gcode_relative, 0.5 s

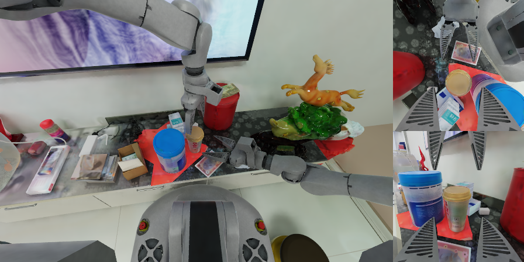R 451 -42 90, 50 81 -31, 85 -53 0, 98. L 490 27 204, 0 0 -100, -88 48 0, 101. Base. Head 0 51. Camera 41 25 705, 63 0 -78, 0 -100 0

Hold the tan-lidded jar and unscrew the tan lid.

T1 G91 G1 X14.1 Y39.2 Z-18.6 A0.0 B0.4 C0.5 S99.5
T2 G91 G1 X-0.7 Y0.4 Z-32.3 A-0.1 B0.0 C-0.2 S101.9
